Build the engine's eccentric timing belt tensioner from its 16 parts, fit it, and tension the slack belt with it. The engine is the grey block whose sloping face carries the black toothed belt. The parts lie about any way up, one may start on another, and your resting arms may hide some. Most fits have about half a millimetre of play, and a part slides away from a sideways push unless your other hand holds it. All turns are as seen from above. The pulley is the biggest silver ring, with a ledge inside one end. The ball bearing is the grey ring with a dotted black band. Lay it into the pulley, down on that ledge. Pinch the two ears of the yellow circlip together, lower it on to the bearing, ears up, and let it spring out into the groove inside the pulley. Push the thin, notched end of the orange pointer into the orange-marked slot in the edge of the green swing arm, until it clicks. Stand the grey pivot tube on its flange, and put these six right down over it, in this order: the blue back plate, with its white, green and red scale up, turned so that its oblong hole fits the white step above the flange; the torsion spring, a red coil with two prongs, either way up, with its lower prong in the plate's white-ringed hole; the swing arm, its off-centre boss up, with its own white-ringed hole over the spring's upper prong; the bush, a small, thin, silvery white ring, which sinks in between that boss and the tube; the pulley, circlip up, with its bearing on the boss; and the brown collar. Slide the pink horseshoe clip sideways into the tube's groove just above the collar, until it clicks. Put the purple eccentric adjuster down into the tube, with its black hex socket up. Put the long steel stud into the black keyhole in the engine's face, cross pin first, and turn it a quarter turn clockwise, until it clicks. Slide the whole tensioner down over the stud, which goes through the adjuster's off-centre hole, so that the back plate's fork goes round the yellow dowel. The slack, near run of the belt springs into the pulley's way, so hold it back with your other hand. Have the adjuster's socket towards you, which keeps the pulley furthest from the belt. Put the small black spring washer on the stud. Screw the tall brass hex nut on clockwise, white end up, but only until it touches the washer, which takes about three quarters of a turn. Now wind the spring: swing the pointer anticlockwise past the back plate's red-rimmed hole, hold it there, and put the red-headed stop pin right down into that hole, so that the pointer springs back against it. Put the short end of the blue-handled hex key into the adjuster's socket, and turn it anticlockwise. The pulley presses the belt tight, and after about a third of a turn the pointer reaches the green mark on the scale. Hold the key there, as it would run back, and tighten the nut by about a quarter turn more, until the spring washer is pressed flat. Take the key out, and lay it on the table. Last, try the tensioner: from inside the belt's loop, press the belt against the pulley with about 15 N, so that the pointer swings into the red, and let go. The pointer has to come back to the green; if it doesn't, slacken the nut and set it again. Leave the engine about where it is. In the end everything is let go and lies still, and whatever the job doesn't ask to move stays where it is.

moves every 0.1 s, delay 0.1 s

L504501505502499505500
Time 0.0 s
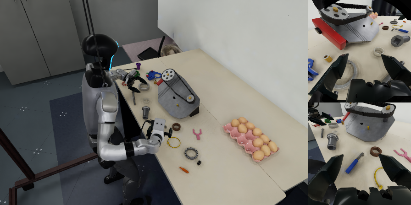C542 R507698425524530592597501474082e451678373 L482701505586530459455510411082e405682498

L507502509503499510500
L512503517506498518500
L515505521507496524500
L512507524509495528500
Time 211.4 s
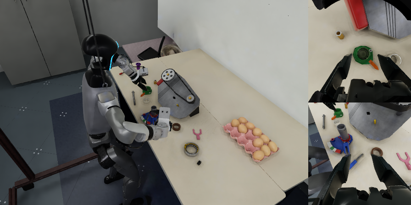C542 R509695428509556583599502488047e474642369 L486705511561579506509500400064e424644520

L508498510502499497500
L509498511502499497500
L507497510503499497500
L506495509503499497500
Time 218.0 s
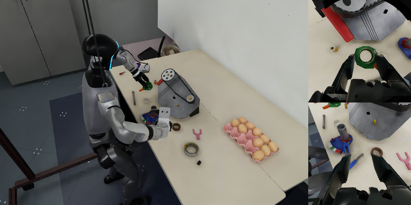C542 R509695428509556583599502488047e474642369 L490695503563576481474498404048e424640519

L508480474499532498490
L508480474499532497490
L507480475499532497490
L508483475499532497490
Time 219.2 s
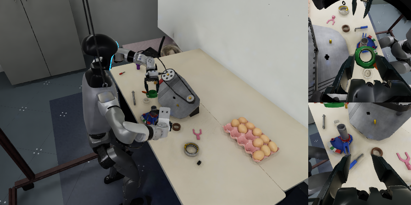C542 R509695428509556583599502488047e474642369 L496687473506568427401496488047e448648514

L509502480499530496490
L508501483499526496490
L507500488499522496490
L504501491500514497490
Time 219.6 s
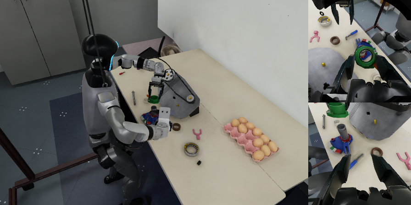C542 R509695428509556583599502488047e474642369 L498690464481566427403498524047e460653505

L503503492500508498490
L502501496500503498490
L501498498
L501497500
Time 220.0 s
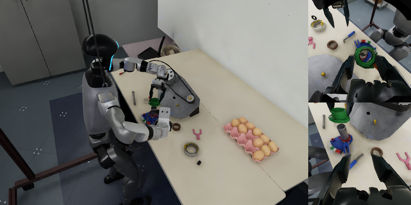C542 R509695428509556583599502488047e474642369 L498691461474566430406500534047e463654500

L501496499
L501496498
L501496498
L501496499
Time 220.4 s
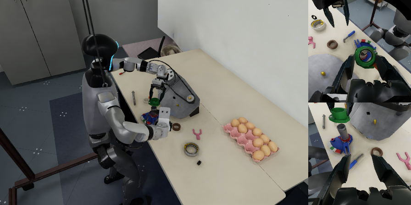C542 R509695428509556583599502488047e474642369 L498691462475567430406500534047e463654501

L501497499
L502496499
L502496499
L501496499
L501496499
L501496499
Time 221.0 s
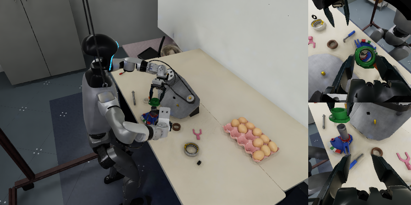C542 R509695428509556583599502488047e474642369 L498691462475567430406500534047e463654501

L501496499
L501496499
L501496499
L502496499
L501498494
L501499488500501498490
L500499486
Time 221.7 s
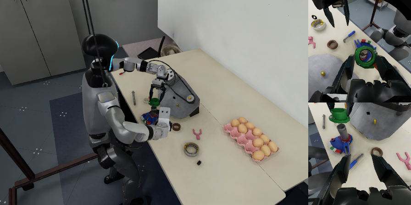C542 R509695428509556583599502488047e474642369 L498692461475567430406500534047e463654501

L500500487501502498490
L501500492
L501500495
L501500498
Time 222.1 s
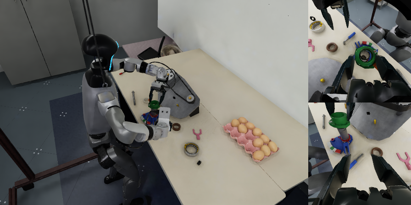C542 R509695428509556583599502488047e474642369 L498693457475568431406501535047e464654500

L501500498e502493499
L501500498e502493499
L501498498
L501497499
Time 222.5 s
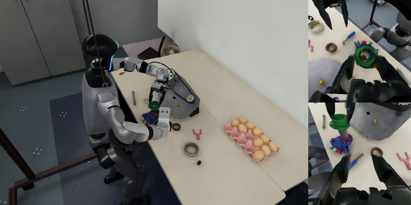C542 R509695428509556583599502488047e474642369 L498694457474568432407501536047e464653500

L502496499
L502495499
L502495499
L502495499
L502496499
L502495499
L502495499
L502495499
L502495498
L502496498
L502495499
L502495499
L502495499
L502495498
L503495498
L503495497498500499490
L503495497
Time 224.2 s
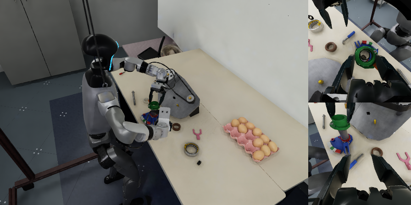C542 R509695428509556583599502488047e474642369 L498694457475568431406501535048e464653500

L502495497
L502495497
L502495497
L502495497
L502495497
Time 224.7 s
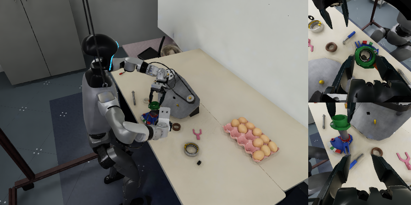C542 R509695428509556583599502488047e474642369 L498694457475568431407501536048e464653499

L501495497
L501495497
L502495498
L502495498
L502495498
L501495497
L502495498
L502495498
L502495498
L501495497
L502495498
L502495498
L502495498
L501496496498501499490
L501496495497501499490
L501497495498501498490
L501497496500500498490
L501497497502500498490
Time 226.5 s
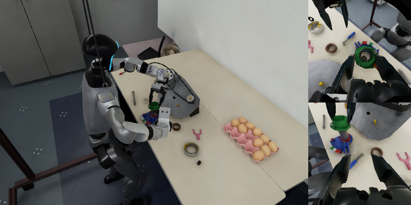C542 R509695428509556583599502488047e474642369 L498694456475568431407502536048e464653499

L501498498505500498490
L501498498505500497490
L501499498506500497490
L501499498506500497490
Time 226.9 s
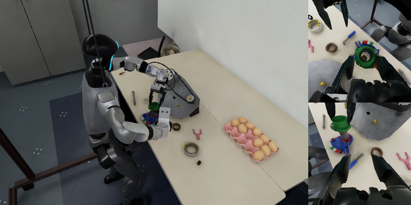C542 R509695428509556583599502488047e474642369 L498694456476572434407503536048e464652500

L501498498506500497490
L501499499504500498490e502489499
L501500500e502492499
hold
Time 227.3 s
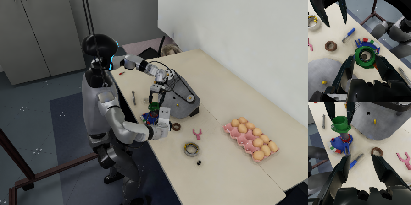C542 R509695428509556583599502488047e474642369 L498695456478577440407502537048e465650500

L502498499
L502497499
L502496498
L501496498
